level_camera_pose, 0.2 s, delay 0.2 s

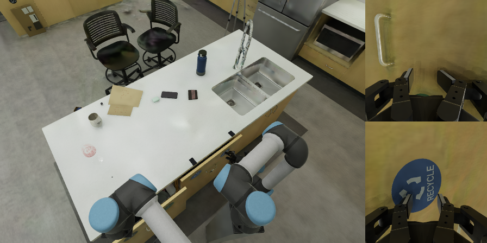R 350 1469 632, -62 57 53, 35 82 -46, 40. L -166 1470 179, -53 58 62, -34 -81 47, 40. Camera 1338, 0 84 55, 100 0 0
R587867408438557553535582454040 L458867295447558562466419547040

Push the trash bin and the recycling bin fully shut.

R582867414437557554534582454040 L453867303446557562466418546040
